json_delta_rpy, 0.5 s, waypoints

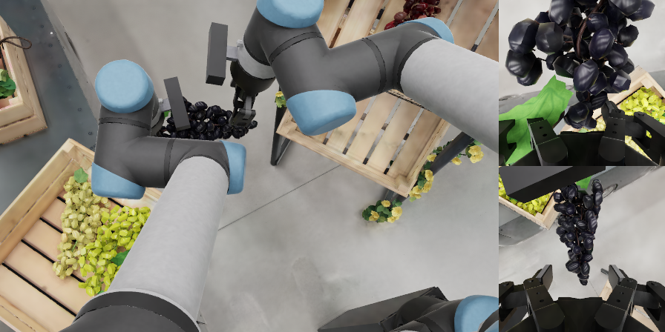R 537 -128 936, 23 18 -96, 86 -50 11, 68. L 621 31 830, 29 -5 -96, -93 22 -29, 46. Camera 168 49 1566, 35 -19 -92, -49 -87 0

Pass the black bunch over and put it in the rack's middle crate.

{"right": {"position": {"x": 6.3, "y": 12.9, "z": -74.9}, "rotation": {"roll": -1.5, "pitch": -7.3, "yaw": -1.5}}, "left": {"position": {"x": -1.1, "y": 0.9, "z": -2.0}, "rotation": {"roll": 0.1, "pitch": 0.2, "yaw": 0.0}, "grip": 0.11}}
